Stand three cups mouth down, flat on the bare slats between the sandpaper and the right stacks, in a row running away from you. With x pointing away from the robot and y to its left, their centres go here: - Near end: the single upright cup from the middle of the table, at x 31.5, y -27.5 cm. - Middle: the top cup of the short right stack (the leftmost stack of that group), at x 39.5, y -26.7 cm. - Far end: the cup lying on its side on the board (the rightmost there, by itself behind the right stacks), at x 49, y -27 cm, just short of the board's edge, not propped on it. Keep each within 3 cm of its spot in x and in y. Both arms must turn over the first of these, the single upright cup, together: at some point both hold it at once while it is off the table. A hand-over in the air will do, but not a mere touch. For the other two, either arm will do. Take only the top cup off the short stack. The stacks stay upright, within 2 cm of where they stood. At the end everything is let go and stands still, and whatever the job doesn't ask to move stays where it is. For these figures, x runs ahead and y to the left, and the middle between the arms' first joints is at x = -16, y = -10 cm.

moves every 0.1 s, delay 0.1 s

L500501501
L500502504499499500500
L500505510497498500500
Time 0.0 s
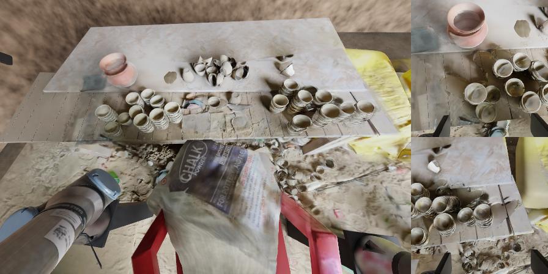C565 R654542295505587550599500489087 L369548326507589545599498489088

L500509518495497500500
L501513527493495501500
L503518536492494502500
L508523546491493503500
L515529556491491505500
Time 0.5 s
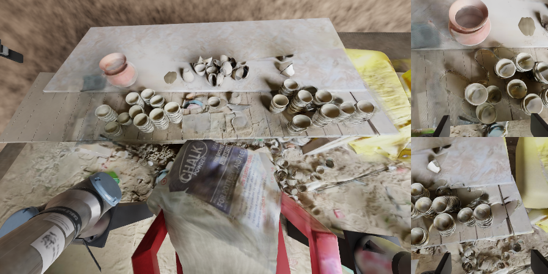C565 R654542295505587550599500489087 L370552333504592539600498494088

L524535565491490506500
L536541573493488508500
L550547579495487510500
L567554583497487511500
L584560584500486512500
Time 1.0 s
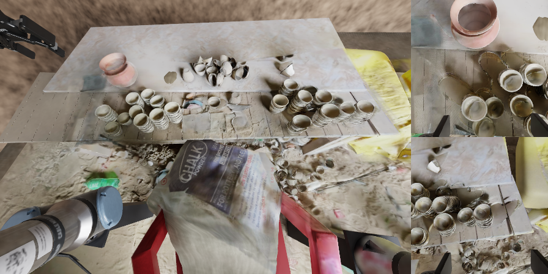C565 R654542295505587550599500489087 L379564353493595531600505505088

L571548564502489509500
L584552560505489510500
L599557555508489510500
L582546542507492508500
L600554538510491508500
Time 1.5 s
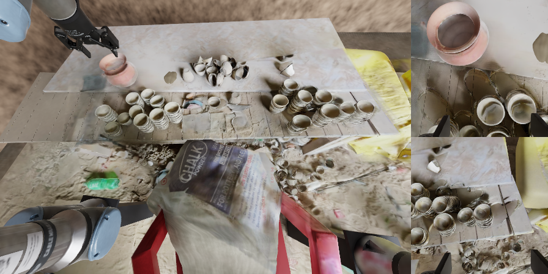C565 R654542295505587550599500489087 L404581373479592533597516518088

L615560531513491507500
L595549522511493506500
L611556515514493505500
L622562504517493504500
L599550500514495503500
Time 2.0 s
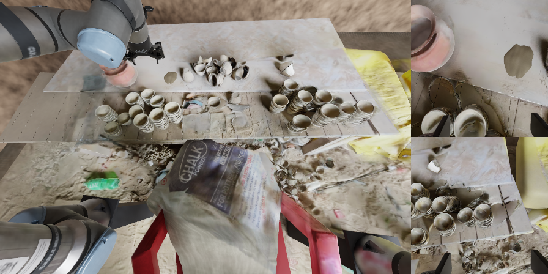C565 R654542295505587550599500489087 L435597381470586541594519528088

L610556491517495502500
L616559480519495500500
L592547481516496500500
L598551472517496498500
L598552464518497497500
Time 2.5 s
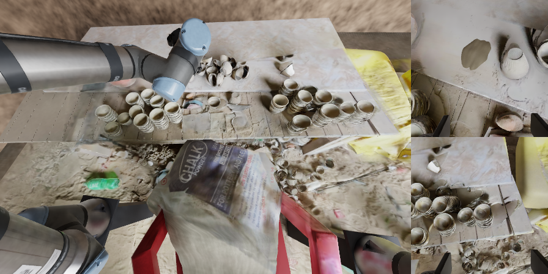C565 R654542295505587550599500489087 L466613377467577554592515536088

L599554456519497496500
L595553452519498496500
L583547452517499495500
L567539457514499496500
L548529467510500496500
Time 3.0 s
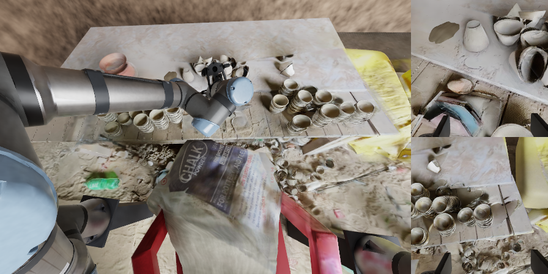C565 R654542295505587550599500489087 L494628364468568566592505540088

L531518478507500497500
L518511487504500498500
L509505493
L505503497
L503501498
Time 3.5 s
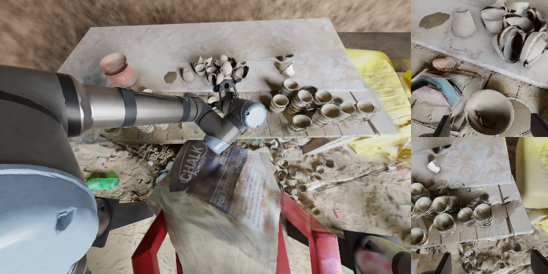C565 R654542295505587550599500489087 L501632359470564570592500540088

L502501499
hold
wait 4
L498504504
L496508508
L494512512
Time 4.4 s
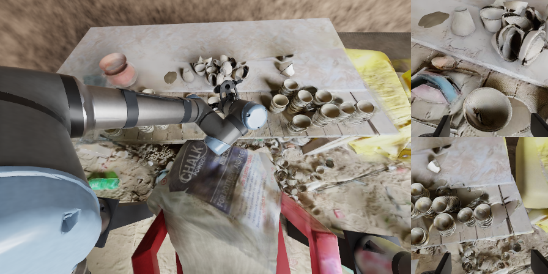C565 R654542295505587550599500489087 L502633358470564570592500540088

L493515515
L492517516
L492517517
L493516515
L493514514
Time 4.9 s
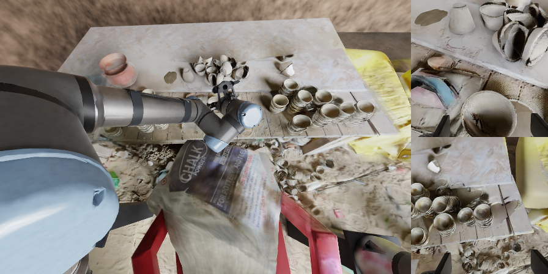C565 R654542295505587550599500489087 L500638363470564570592500540088

L494513513
L495510511
L496508509
L497505506
L498503504
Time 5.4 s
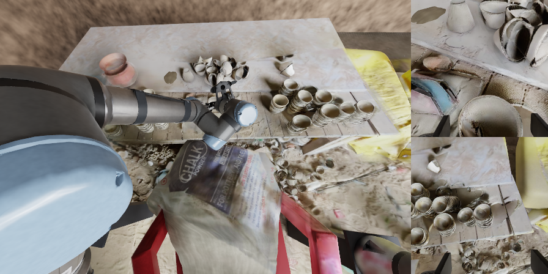C565 R654542295505587550599500489087 L498641366470564570592500540088

L499501502500500500460
L499501501500500500460
L499500501500500500460
L499500500
L500500500500500500460
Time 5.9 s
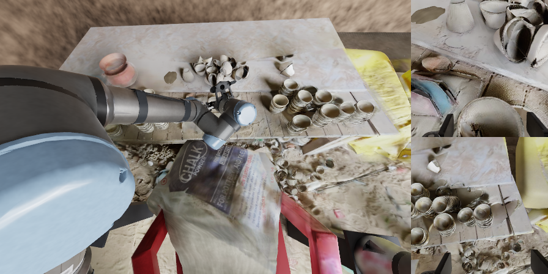C565 R654542295505587550599500489087 L498641367470564571592500540070

L500501500499500500460
L500495499499500500460
L500489499500500500460
L500483499
L500480500
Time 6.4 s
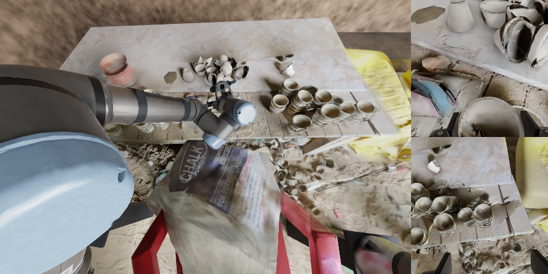C565 R654542295505587550599500489087 L498640367470565570592500540070

L505480497497498495490
L510483494494496490490
L513486492492495488490
L517487491490494484490
L518487490489493483490
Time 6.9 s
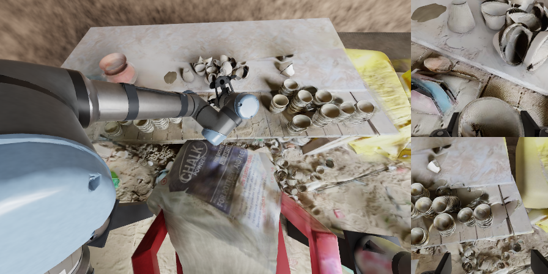C565 R654542295505587550599500489087 L500636365473570566590495543069

L518488491489493483490
L519488490489493482490
L519488490489492481490
L518489490489493483490
L519488490489492482490
